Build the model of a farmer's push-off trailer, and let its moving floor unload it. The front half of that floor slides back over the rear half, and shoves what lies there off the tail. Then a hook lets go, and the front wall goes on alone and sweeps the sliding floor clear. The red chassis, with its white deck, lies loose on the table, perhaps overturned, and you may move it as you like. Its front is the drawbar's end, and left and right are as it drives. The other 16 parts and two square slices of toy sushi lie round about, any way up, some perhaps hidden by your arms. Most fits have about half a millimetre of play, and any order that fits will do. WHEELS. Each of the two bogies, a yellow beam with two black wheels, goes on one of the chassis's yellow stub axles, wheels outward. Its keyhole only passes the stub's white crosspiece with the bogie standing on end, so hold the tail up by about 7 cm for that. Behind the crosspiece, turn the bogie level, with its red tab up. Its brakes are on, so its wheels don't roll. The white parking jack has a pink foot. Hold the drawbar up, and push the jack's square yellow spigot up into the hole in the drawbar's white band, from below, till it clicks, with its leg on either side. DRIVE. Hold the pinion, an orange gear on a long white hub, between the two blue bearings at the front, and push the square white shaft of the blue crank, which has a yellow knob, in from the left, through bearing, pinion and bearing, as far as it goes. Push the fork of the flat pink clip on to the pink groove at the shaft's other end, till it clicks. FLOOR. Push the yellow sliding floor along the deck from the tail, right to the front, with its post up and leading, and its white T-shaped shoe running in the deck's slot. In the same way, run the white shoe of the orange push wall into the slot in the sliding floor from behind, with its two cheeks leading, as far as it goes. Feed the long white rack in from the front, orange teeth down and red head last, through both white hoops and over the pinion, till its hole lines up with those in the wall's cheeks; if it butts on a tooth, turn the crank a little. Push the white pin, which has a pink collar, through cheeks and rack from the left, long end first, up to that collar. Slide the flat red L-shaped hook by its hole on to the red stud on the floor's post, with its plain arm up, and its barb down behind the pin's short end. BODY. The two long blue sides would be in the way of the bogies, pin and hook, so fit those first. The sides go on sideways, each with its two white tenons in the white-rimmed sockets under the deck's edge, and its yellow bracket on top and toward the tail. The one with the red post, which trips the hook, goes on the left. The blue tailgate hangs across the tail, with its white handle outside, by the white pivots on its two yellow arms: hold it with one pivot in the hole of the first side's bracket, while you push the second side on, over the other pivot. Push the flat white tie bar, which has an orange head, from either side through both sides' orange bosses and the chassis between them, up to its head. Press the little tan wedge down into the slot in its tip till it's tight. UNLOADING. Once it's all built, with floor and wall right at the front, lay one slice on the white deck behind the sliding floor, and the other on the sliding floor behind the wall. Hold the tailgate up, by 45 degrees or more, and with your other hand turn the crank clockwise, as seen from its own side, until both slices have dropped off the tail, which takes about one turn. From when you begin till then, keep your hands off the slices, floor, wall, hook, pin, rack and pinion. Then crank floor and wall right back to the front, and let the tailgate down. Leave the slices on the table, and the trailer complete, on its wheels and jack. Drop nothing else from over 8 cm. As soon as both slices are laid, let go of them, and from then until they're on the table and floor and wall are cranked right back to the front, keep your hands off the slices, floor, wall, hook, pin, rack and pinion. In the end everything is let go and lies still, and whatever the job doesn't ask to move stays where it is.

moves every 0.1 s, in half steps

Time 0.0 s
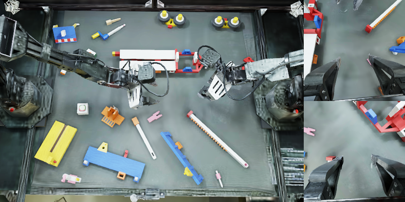C569 R546735352455588516561517577060 L506733347576565500504495400060

R502490499501496502500 L497490502
R504480495503492501500 L494482501501500502500
R507462491504488502500 L489466504504498502500
R506450490505486504500 L487450505
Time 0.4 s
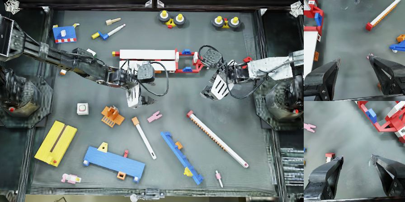C569 R548732351456588515557515581060 L504732347574567501505496400060

R503434486507482508500 L482434509506496499500
R501422483508476509500 L477428509507496500500
R501408478509470511500 L469422507508496502500
R505400476509470511500 L464418505508498502500
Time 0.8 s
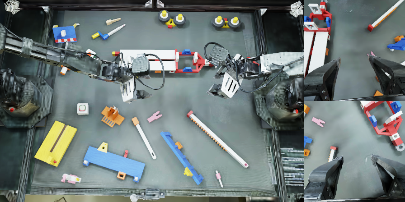C569 R550721350452586513545511589060 L498722349572569506509499400060

R507388473511466510500 L452412498507500503500
R509380469512462512500 L443410499505500504500
R510378471512462512500 L429410494501500506500
R510378471512462512500 L419410490500502507500
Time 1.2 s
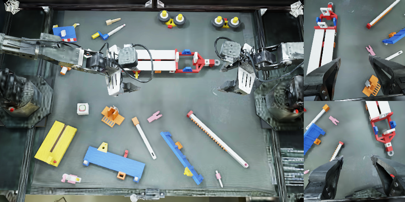C569 R553705346446584509526506596060 L489710349570571508510501400060

R510390471511466510500 L411412488500502507500
R508400474508470509500 L406416486500504507500
R506424478505478509500 L411430483500506507500
R502440485504484507500 L418446484500506507500
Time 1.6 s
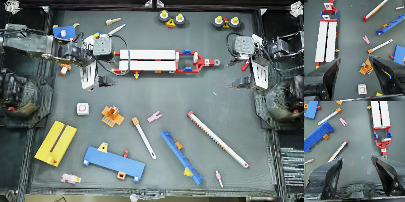C569 R555690343443582504507501600060 L471695347566575506508501400060

R500452488501488506500 L431458483499506505500
R498464489501492506500 L432460484499506505500
R496474493500496504500 L436468487499508505500
R495480496 L446472488500506504500
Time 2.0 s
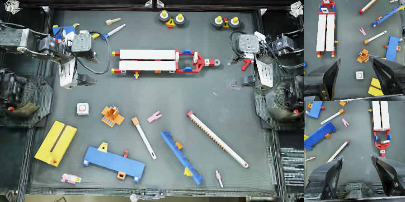C569 R556687342442581502503500600060 L459689345563578503505500400060

R494482494 L456478489499506503500
R492484495 L463484489499506503500
R494486494 L470486492
R494488494 L475488494501504502500
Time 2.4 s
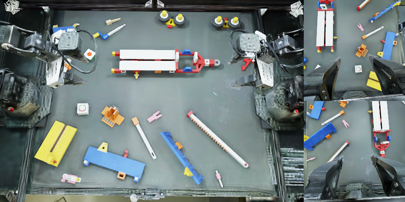C569 R555685342441581502502499600060 L453686344562578501503499400060

R496492498 L484494493
R496496498 L488496496502504503500
L490496494
L490494494
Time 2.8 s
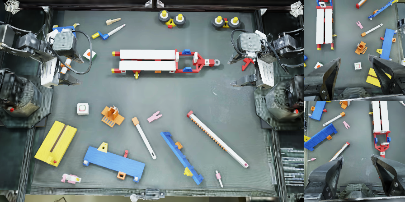C569 R555684342440580501502500600060 L450686343561579501502499400060

L490494494501504502500
L489492497
L491494496
L496496498
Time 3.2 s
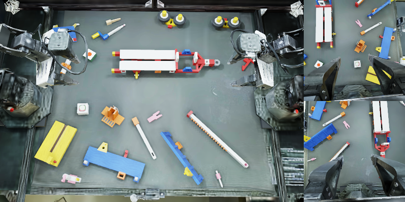C569 R555684341440580501502500600060 L447685343561579500501499400060

L501496497
L502498496
L503500498
L505498497
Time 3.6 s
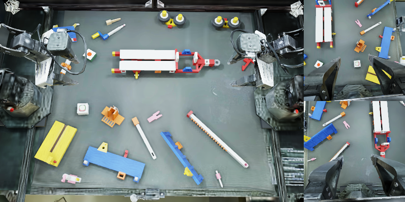C569 R555684341440580501502500600060 L447685343561579500501499400060

L503498498
L504498500
L504498500
L504496500
L502494499
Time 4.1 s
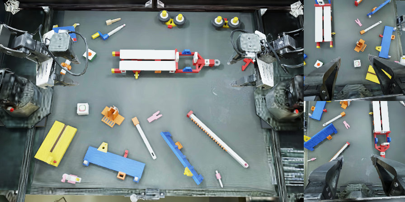C569 R555684341440580501502500600060 L447685343560580500501499400060

L502494499
L500494500
L500498500
hold
hold
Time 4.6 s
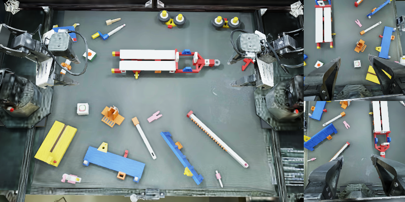C569 R555684341440580501502500600060 L447685343561580500500500400060

R495506508497510499464
R487512517496518498464 L500498500498502501500
R479522527494530494477
R472528535493538492495
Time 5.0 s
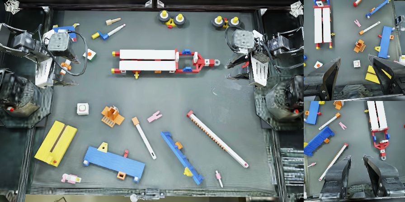C569 R552687344443582507516503599025 L447685342561580499499499400060

R471530541493540492500
R469530542493540492500
R468528545493544492500
R469528546491546493500
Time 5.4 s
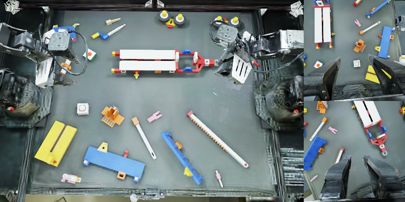C569 R547693350451586515541507591024 L447685342560580499499499400060

R469524546493544492500
R470526548493544492500
R470524548493544492500
R472526547493544492500
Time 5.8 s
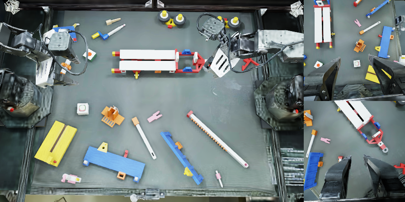C569 R541699357461589523564509576024 L447685342560580499499499400060

R472524547493544492500
R472526547493544492500
R473524549493544492500
R473524549493544492500
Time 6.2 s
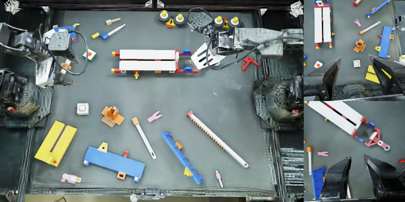C569 R536705364473592527583508556024 L447685342560580499499499400060

R475524548493544492500
R473524549493544492500
R475522548493544492500
R475522548493546492500
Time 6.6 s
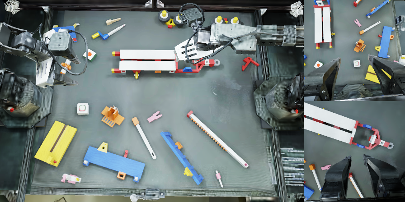C569 R530711370485595527595506531024 L447685342560580499499499400060

R475522548493546492500
R477522547493544492500
R487510536497528495500
R493510527498520497500
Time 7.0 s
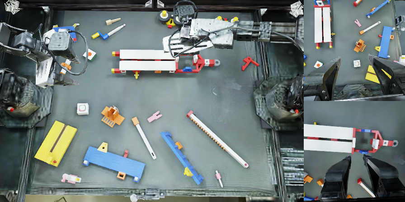C569 R526716376496597526600502510024 L447685342560580499499499400060

R494512525499518498500
R495514524497518499500
R499510522500514500500
R501506518501508502500
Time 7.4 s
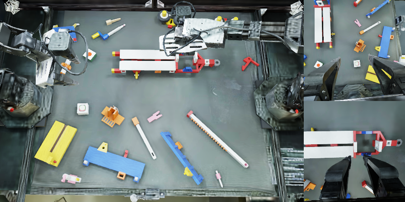C569 R524720378500597524600500501024 L447685342560580499499499400060

R504504514
R505502513
R508504514
R512508512
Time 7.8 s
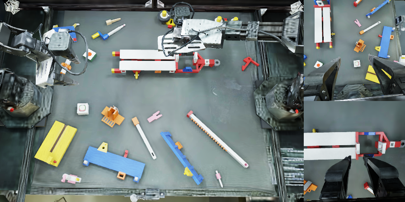C569 R523722379498597524600502501024 L447685342560580499499499400060

R513510511
R515506510
R515500510
R517498509
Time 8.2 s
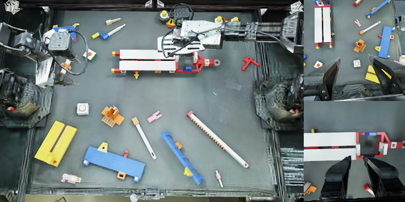C569 R523723379498597524600502501024 L447685342560580499499499400060

R515496510
R515496510
R515496510
R511494507
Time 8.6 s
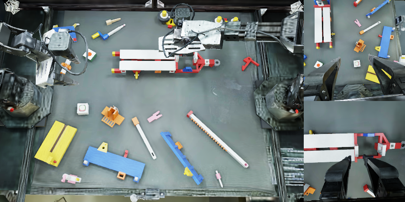C569 R524724380499597525600501500024 L447685342560580499499499400060

R507490503
R503490501
R500492500
R500496500
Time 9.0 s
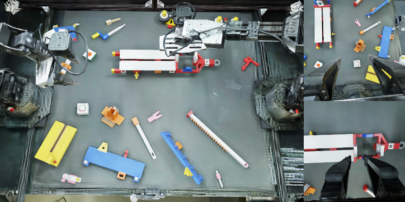C569 R524723380499597525600501500024 L447685342560580499499499400060

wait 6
R500506500
R498510501
R499514503497500499500
R498518504
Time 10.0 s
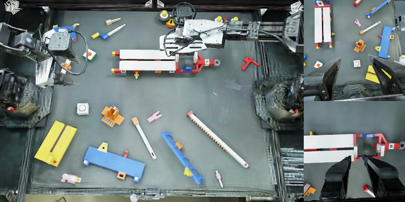C569 R524723380498597525600502500024 L447685342560580499499499400060

R496522505
R497526502
R499526503
R499528503
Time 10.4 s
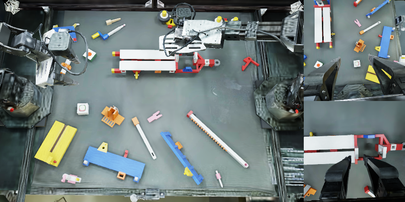C569 R524725381498597525600503500024 L447685342560580499499499400060

R500526504
R500528504
R500528504
R501528506
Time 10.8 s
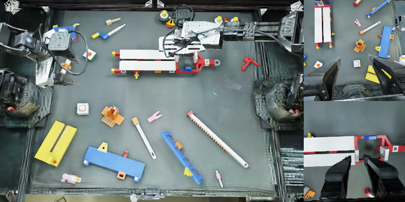C569 R524728381498597524600503500024 L447685342560580499499499400060

R500526504
R501526506
R501526506
R500522504
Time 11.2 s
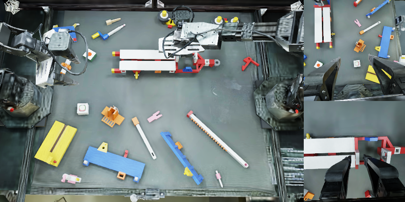C569 R523730382498597524600502500024 L447685342560580499499499400060

R501518502
R501514502
R503514501
R500512500
R501514502
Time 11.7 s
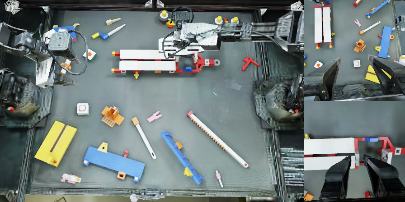C569 R524731382498597524600502500024 L447685342560580499499499400060

R500508500
R500504500
hold
hold
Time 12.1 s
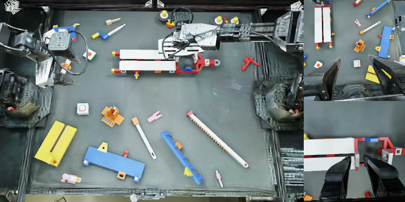C569 R524732382499597524600501500024 L447685342560580499499499400060

R500502500498500501475
R500502500498500501475
R500502500500500500488
R500498500500500500494
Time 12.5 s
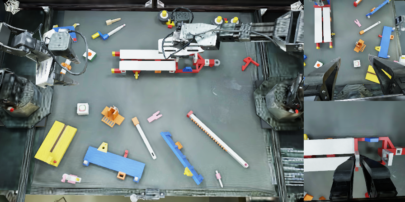C569 R524732382499597524600502500006 L447685342560580499499499400060

R502500499500500500494
R500500500500500500494
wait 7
R502490499
R500480500
R500464500
R498448501
R496440493502506503494
